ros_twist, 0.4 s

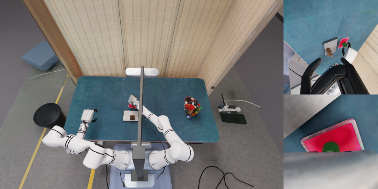R 560 43 44, 9 -13 -99, 61 79 -5, 47, tips -27 90 128, -43 127 148, -35 73 84, -48 74 69, -61 80 56. L 349 352 213, 31 -64 -70, 90 -4 44, 46, tips 30 86 121, 52 128 139, 44 73 82, 57 75 69, 70 80 55. Camera -156 -2 1303, 54 -1 -84, -1 -100 1

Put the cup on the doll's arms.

right_twist: {linear: {x: -0.001, y: 0.000, z: -0.001}, angular: {x: 0.00, y: 0.00, z: 0.01}}
right_gripper: {position: 0.046}
right_thumb: {thumb_x: 0.000, thumb_y: 0.000, thumb_z: 0.000}
right_index: {index_x: 0.000, index_y: 0.000, index_z: 0.000}
right_middle: {middle_x: 0.000, middle_y: 0.000, middle_z: 0.000}
right_ring: {ring_x: 0.000, ring_y: 0.000, ring_z: 0.000}
right_little: {little_x: 0.000, little_y: 0.000, little_z: 0.000}
left_twist: {linear: {x: 0.000, y: 0.000, z: 0.000}, angular: {x: 0.00, y: 0.00, z: 0.00}}
left_gripper: {position: 0.050}
left_thumb: {thumb_x: 0.000, thumb_y: 0.000, thumb_z: 0.000}
left_index: {index_x: 0.000, index_y: 0.000, index_z: 0.000}
left_middle: {middle_x: 0.000, middle_y: 0.000, middle_z: 0.000}
left_ring: {ring_x: 0.000, ring_y: 0.000, ring_z: 0.000}
left_little: {little_x: 0.000, little_y: 0.000, little_z: 0.000}
